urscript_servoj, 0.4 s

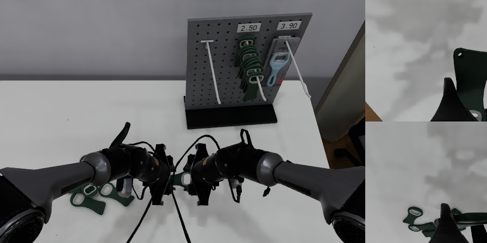R joints 41 109 -62 22 24 110, 292 -4 120, 18 39 -91, -98 -1 -20, 45. L joints -36 107 -57 -20 24 -105, 296 46 109, 17 -36 -92, 98 -3 20, 41. Camera 7 23 844, 53 -1 -84, -1 -100 1
servoj([0.7210, 1.9057, -1.0906, 0.3758, 0.4275, 1.9258]) # right
rq_move(141) # right
servoj([-0.6294, 1.8678, -0.9940, -0.3462, 0.4222, -1.8320]) # left
rq_move(151) # left

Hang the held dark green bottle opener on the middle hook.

servoj([0.6548, 1.7668, -1.0288, 0.3333, 0.5042, 1.7777]) # right
rq_move(174) # right
servoj([-0.4970, 1.8375, -1.0475, -0.2609, 0.5968, -1.6908]) # left
rq_move(0) # left
